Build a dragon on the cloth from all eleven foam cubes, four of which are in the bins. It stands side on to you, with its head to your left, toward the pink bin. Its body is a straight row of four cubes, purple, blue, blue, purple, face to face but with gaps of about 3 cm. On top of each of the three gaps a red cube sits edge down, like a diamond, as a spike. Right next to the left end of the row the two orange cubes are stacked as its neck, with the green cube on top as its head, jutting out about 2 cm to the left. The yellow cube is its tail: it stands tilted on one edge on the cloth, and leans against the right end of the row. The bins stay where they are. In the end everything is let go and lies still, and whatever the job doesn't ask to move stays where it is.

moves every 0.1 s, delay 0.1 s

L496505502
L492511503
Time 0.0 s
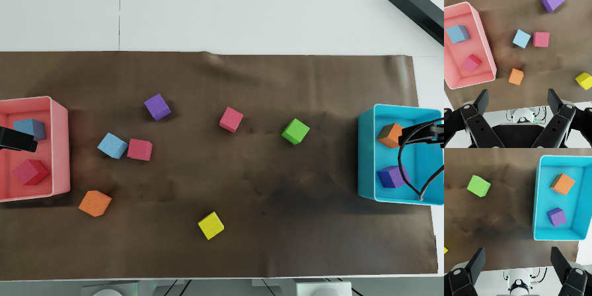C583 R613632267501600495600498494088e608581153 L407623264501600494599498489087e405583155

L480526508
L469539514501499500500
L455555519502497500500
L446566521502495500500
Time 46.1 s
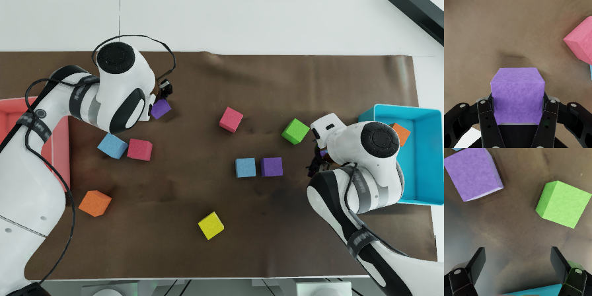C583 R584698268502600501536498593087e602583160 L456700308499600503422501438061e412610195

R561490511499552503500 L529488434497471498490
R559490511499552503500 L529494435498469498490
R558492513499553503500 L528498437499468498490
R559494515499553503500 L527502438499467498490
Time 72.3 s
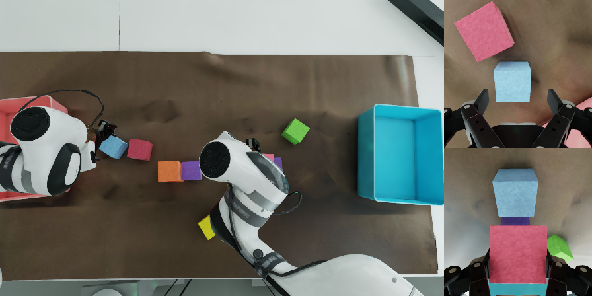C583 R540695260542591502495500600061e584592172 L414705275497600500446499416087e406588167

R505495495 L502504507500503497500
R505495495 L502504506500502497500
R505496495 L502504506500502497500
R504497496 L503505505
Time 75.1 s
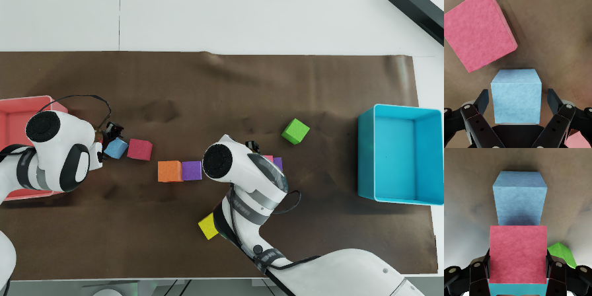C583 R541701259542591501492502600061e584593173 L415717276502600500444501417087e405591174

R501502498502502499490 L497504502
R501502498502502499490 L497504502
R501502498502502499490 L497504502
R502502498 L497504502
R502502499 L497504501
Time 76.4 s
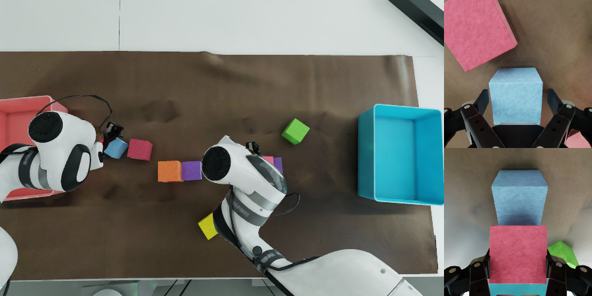C583 R541702259543590502494501600061e584593173 L414719277500600501444501417087e405592175

R500499500500500500526 L501499500500500500460
R500499500500500500526 L501498500500500500460
R500499500500500500521 L500498500500500500460
R501497500500500500508 L500498500500500500460
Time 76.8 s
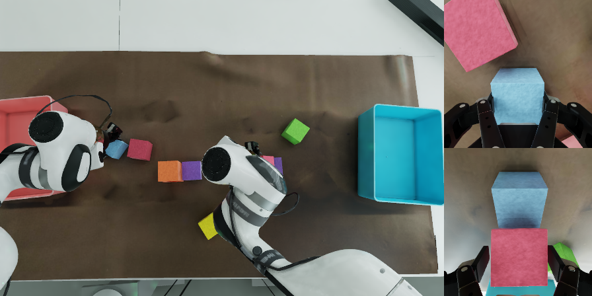C583 R541702259542591502494500600083e584593173 L415719277500600501444501417062e405592175

R502496500 L500499500500500500460
R502496500 L500499500500500500460
R502496500 L500499499
R502494500 L500492499
R502492500 L500486499
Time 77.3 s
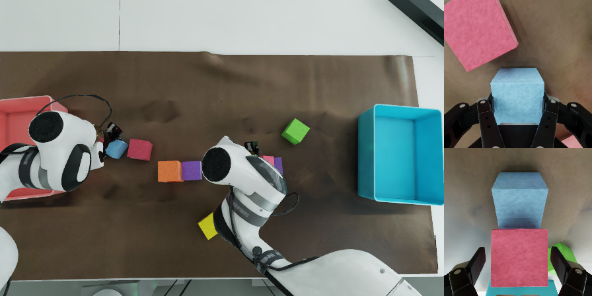C583 R541702259542591502494500600087e584593173 L415718277500600501444501417062e405591174

R502484500 L500467499
R502477499 L500449497
R504468500 L506429493
R505460501 L514417490498499500490
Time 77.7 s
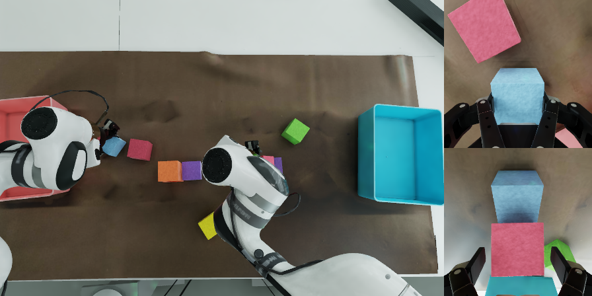C583 R541699259542591504494498600087e585592172 L414711279499600502444501417062e405590171

R509459505498502501500 L535419485498496499490
R511461509497504503500 L554426481499494498490
R517470515496507506500 L574444477499491497490
R522477519495510508500 L586458475498488497490
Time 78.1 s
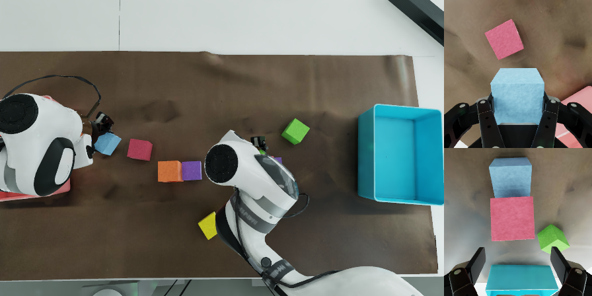C583 R544687261542591505497496600087e587590169 L422686277497600503448501415062e408585161

R528487525496513510500 L591471474497486496490
R532494529496516512500 L592478475497484496490
R533501532497519515500 L592484476497483496490
R532507536499521517500 L591488476497481497490
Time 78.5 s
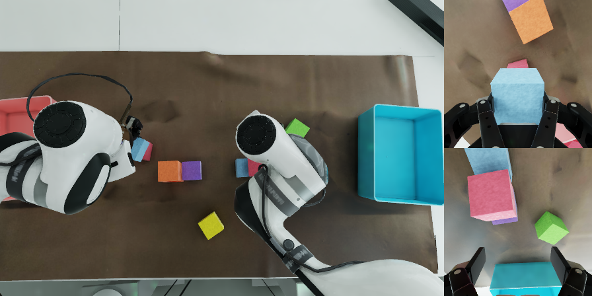C583 R553683268534594499512497599087e591589170 L448676270497600503461502408062e412584157

R530513539501522518500 L591496477497481497490
R529518539503523517500 L592504480497481498490
R526525538504523516500 L588518483497482499490
R524530537504523515500 L585530485496483499490
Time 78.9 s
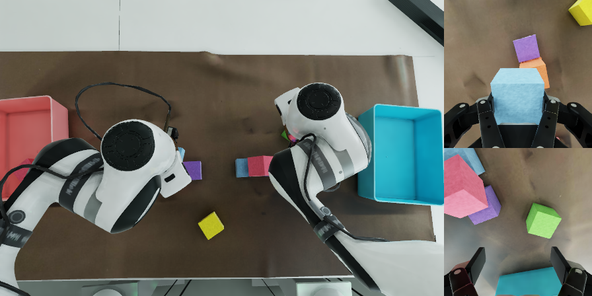C583 R565685278518598496534498594087e595590173 L476673263499600504481503402062e417585158

R520536531504520513500 L575548488496485499490
R517539527503517512500 L568562491497486499490
R511540519502513509500 L552573496498489499490
R506538514502510508500 L540578498498491499490
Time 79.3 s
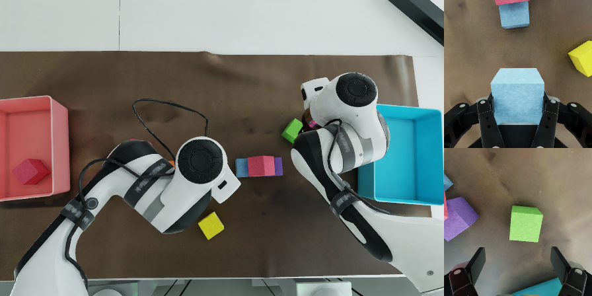C583 R574694287507600498552498585087e598592177 L497686257498600502498502400062e423590167

R501533509501507506500 L526569501498494499490
R498528506501505505500 L515559502499496499490
R497521503500503503500 L508542503
R497516503500502503500 L504528502
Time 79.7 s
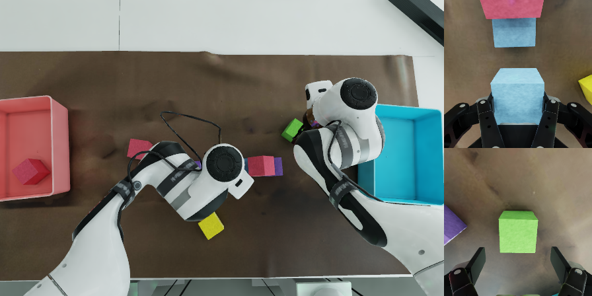C583 R576703290503600500557498582087e599594180 L505707257499600500504500400062e428597176

R497511502499502503500 L502515500
R497508503499502503500 L501506499
R497506503499502503500 L501503499
R497506503 L501502499
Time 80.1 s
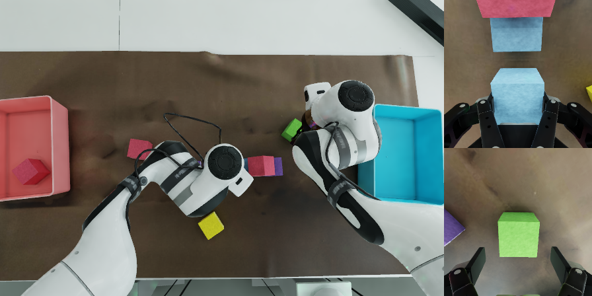C583 R576705290502600500558498582087e599595181 L506712257499600500505500400062e429599179

R497506503 L500502499
R498506503 L500502499
R498505503 L500502499
R499504504 L500502498
R499501503 L500502498
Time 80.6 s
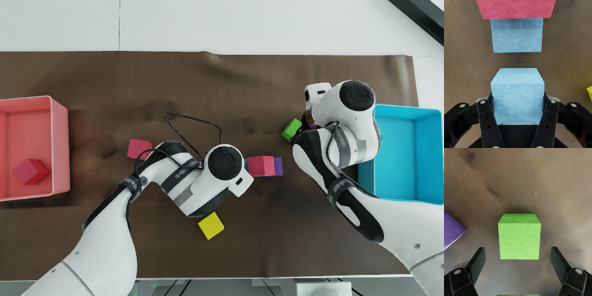C583 R575706290500600499559500580087e599595182 L506712257499600500505500400062e429599179

R499499503
R499498503
R499498503
R500499502
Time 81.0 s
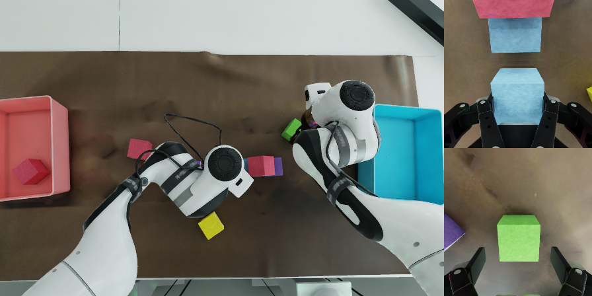C583 R575706290500600500560500580087e599595182 L506712257499600500505500400062e429599179

hold
hold
hold
hold
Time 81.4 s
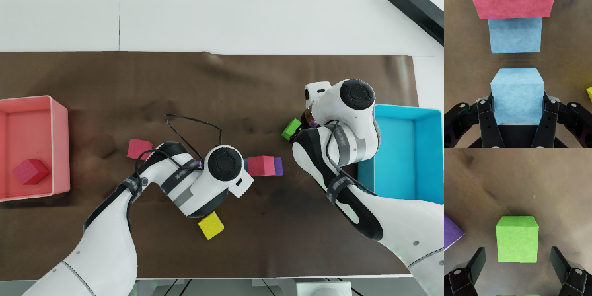C583 R575706291500600500559500581087e599596182 L506712257499600500505500400062e429599179

hold
R500499498
R500503498 L499501500
R500506498 L499503500
R500517498 L499508500
R500526498 L499513500
R500531499 L500516501
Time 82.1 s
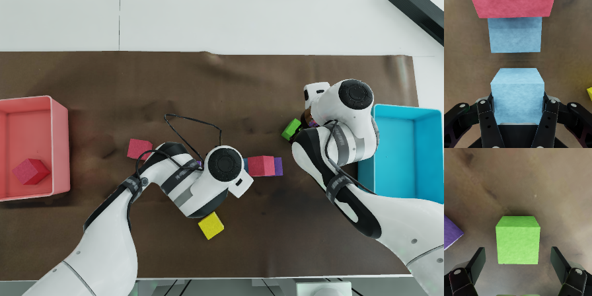C583 R575708290500600499559501581087e599596183 L506713257499600501505501400062e429599179

R500532500 L500518501
R500525500 L501516502
R501518500 L501514503
R501509499 L501510503
